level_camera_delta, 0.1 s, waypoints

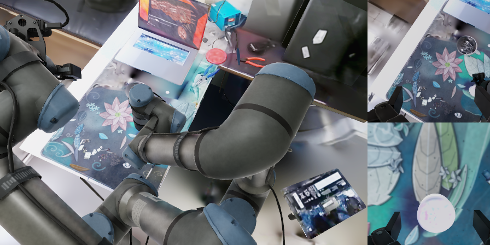R -103 970 464, -1 100 2, 35 2 -94, 87. L -306 559 432, -7 87 48, 99 1 12, 87. Camera 1000, 5 87 48, 100 -5 0

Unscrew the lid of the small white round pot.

R499505500500500500460
